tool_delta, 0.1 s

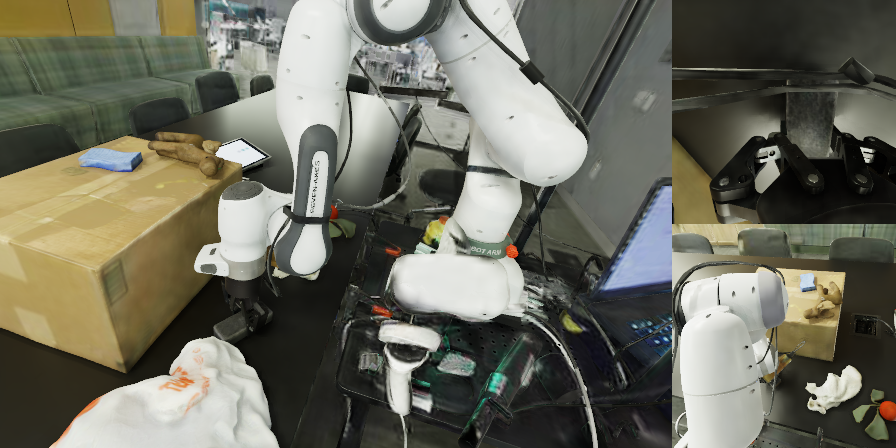R -123 615 507, 0 100 -1, 74 -1 -68, 51. Camera 629, 8 53 84, 99 -14 0

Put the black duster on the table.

R501494502501501498459
